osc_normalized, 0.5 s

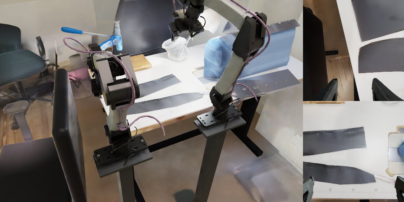R 276 -175 297, 43 0 -90, -1 -100 -1, 90. L 244 207 116, 34 -9 -94, -23 -97 1, 38. Camera -612 381 802, 69 -32 -65, -41 -91 0

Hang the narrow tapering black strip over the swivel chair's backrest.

[0.000, 0.000, 0.000, 0.000, 0.000, 0.000, -1.00, -0.015, -0.047, -0.256, 0.003, 0.019, -0.031, 0.15]
